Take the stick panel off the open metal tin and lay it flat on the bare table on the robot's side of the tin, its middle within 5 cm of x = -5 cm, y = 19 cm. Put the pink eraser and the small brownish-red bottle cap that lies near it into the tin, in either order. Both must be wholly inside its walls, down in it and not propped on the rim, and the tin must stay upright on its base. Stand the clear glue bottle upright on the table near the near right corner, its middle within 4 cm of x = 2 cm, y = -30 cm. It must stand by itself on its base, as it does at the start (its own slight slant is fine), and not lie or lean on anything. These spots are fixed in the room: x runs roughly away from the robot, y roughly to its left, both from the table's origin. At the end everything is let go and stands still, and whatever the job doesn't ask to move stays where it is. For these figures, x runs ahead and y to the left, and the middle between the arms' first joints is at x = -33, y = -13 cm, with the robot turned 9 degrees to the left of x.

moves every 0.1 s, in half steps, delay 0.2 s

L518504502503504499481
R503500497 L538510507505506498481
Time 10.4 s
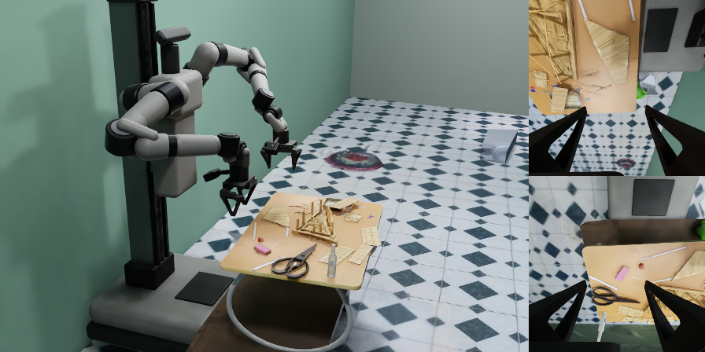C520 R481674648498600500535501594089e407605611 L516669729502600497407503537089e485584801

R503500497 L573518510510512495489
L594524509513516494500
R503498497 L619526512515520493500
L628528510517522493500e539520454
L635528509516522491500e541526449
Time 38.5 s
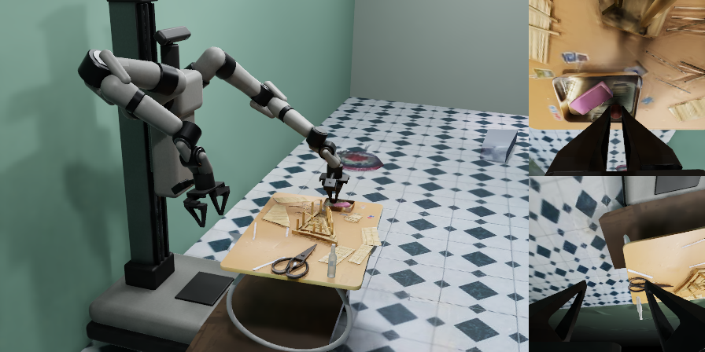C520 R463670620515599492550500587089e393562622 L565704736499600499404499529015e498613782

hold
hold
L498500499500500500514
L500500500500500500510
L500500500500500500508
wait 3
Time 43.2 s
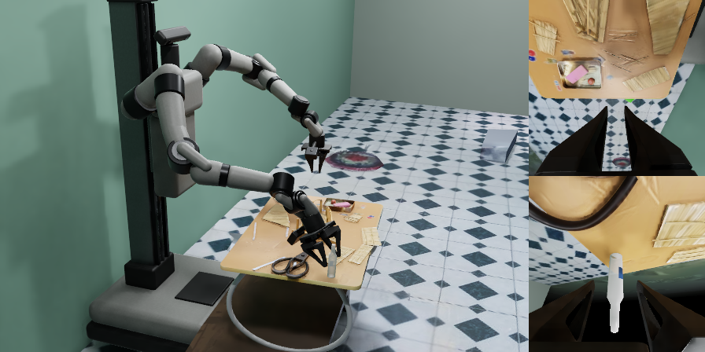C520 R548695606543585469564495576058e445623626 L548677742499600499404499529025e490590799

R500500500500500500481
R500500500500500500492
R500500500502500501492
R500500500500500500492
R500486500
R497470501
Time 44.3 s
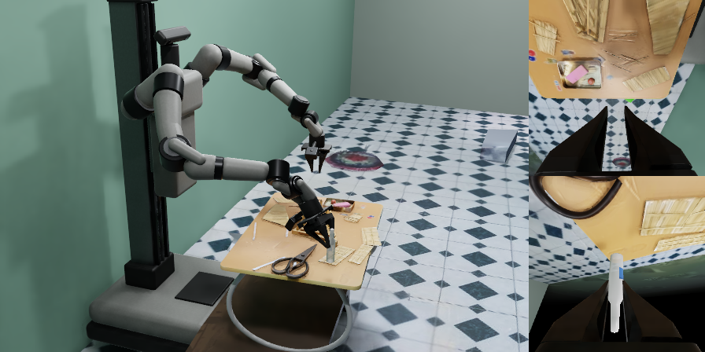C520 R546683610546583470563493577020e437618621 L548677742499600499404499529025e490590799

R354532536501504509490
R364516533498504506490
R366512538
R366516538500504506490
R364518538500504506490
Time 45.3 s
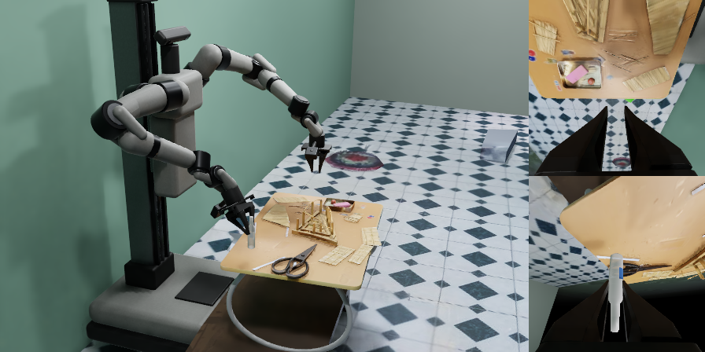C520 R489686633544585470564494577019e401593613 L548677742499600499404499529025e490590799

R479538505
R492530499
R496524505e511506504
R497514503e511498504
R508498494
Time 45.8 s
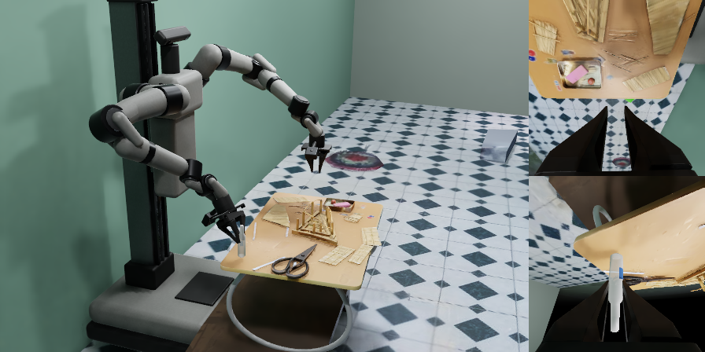C520 R483694634542585470564495577019e399596613 L548677742499600499404499529025e490590799

R503500497
R497502501
R497504501
R497504501
hold
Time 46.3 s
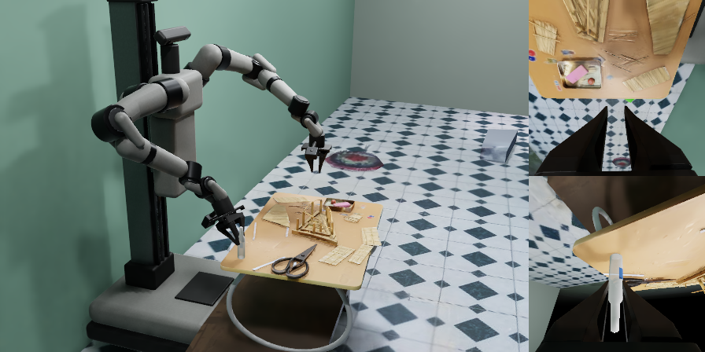C520 R483695634543585470564495577019e401596613 L548677742499600499404499529025e490590799

hold
hold
R500500500500500500540
R500500500500500500540
R500500500500500500537
R500500500500500500517
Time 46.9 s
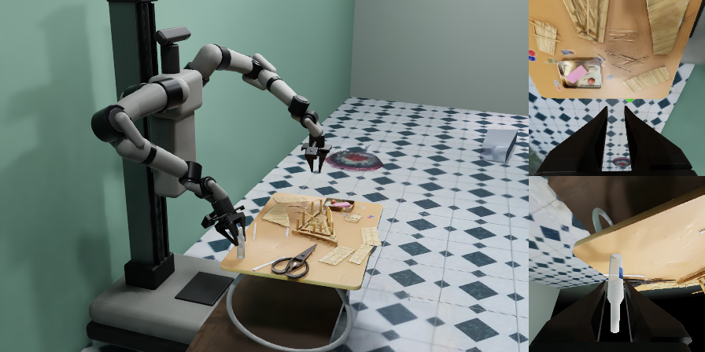C520 R483695634543585470564495576039e401596613 L548677742499600499404499529025e490590799

R500500500500500500505
hold
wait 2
R497482501
R495466502
R489436502
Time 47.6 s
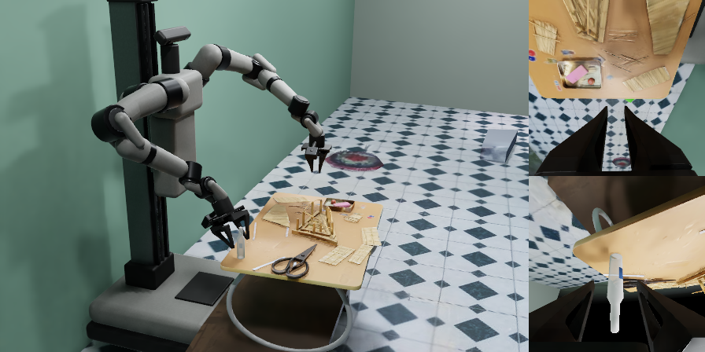C520 R483695635543585470564495576065e400594614 L548677742499600499404499529025e490590799

R482420498
R472416488
R469416479
R477432475
R492444474495500496500
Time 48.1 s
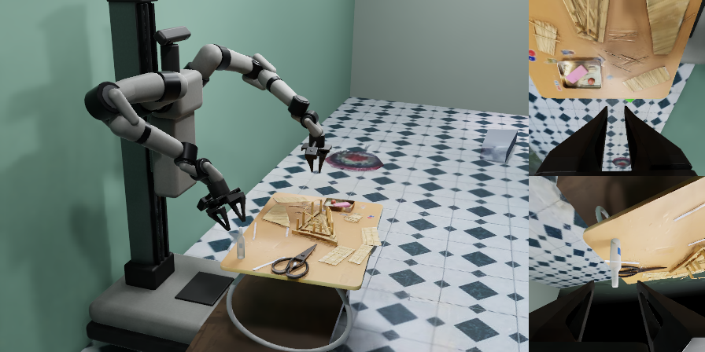C520 R479680636542586472564494577065e397580616 L548677742499600499404499529025e490590799

R494474487
R491492495
R496498499
hold
R496500499
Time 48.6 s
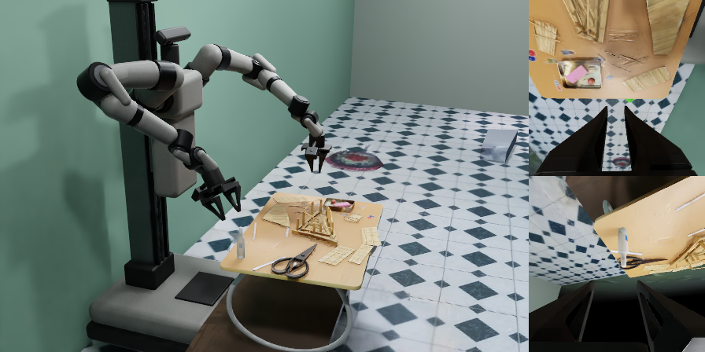C520 R477671632544585470564494577065e392570621 L548677742499600499404499529025e490590799

R496500499
hold
hold
hold
hold
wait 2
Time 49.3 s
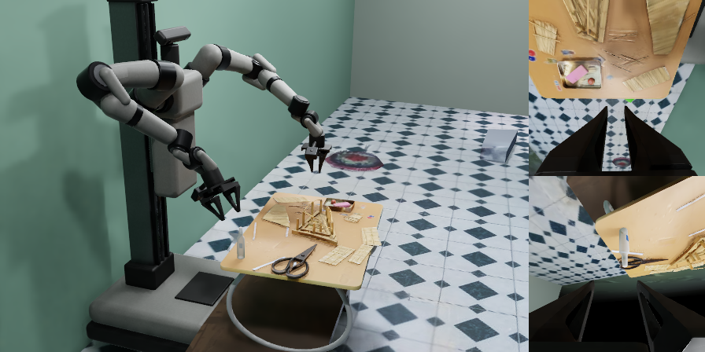C520 R477671632543585470564495577065e392570621 L548677742499600499404499529025e490590799

hold
hold
hold
hold
hold
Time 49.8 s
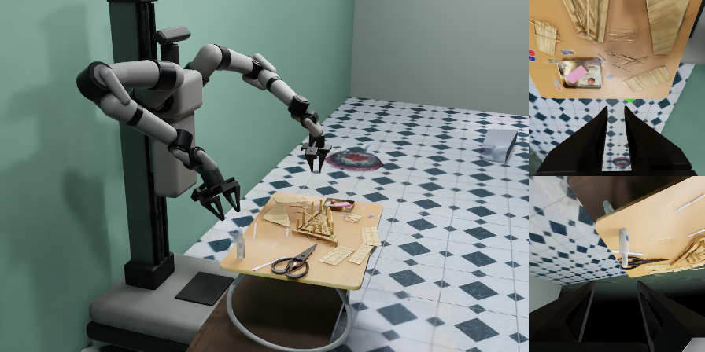C520 R476671632543585470564495577065e392570621 L548677742499600499404499529025e490590799

hold
hold
hold
hold
hold
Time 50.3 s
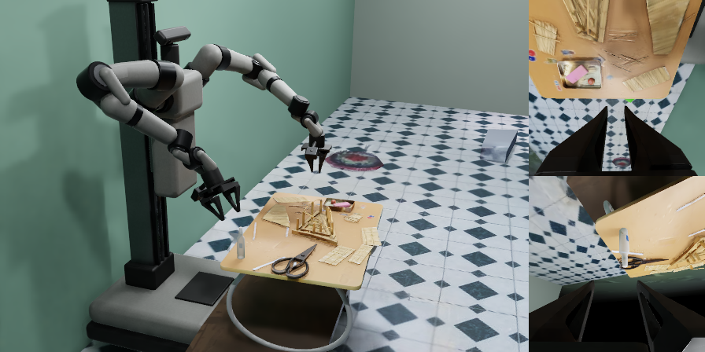C520 R476671632543585470564495577065e392570621 L548677742499600499404499529025e490590799

done
